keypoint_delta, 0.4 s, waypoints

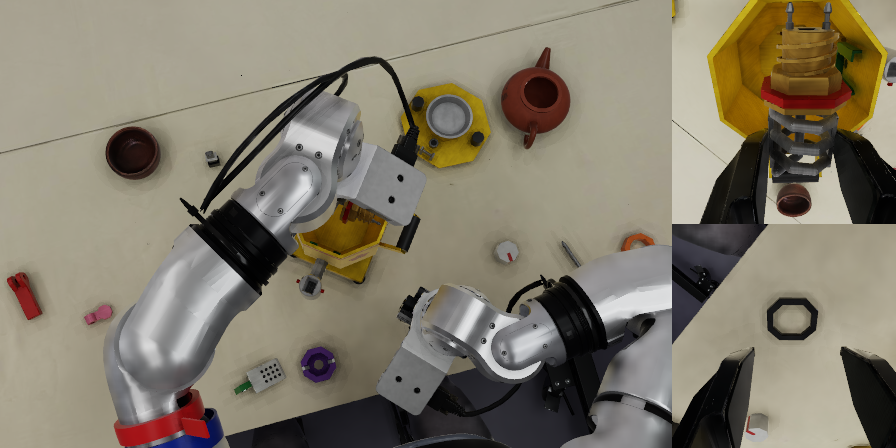R 105 776 55, -1 100 1, -86 -1 52, 50. L -12 659 176, 1 100 -1, -38 0 -93, 33. Camera 833, 0 98 21, 100 0 0

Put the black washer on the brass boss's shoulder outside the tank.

R502545502505499496498500502 L500500500512500531487499470
